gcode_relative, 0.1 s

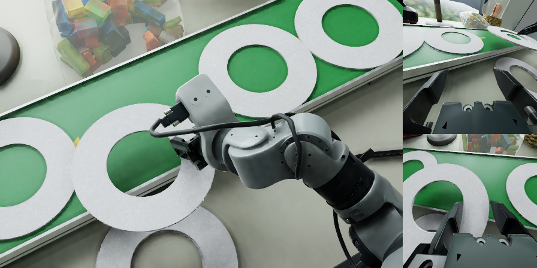R 369 -126 95, 74 13 -66, 17 -99 -1, 48. L 305 164 51, 80 -53 -28, -50 -85 19, 83. Camera 64 26 673, 44 -25 -86, -49 -87 0

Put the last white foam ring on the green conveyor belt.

T1 G91 G1 X13.6 Y-4.8 Z-1.5 A-0.2 B0.2 C-1.9 S42.1
T2 G91 G1 X0.0 Y0.0 Z0.0 A0.0 B0.0 C0.0 S83.2
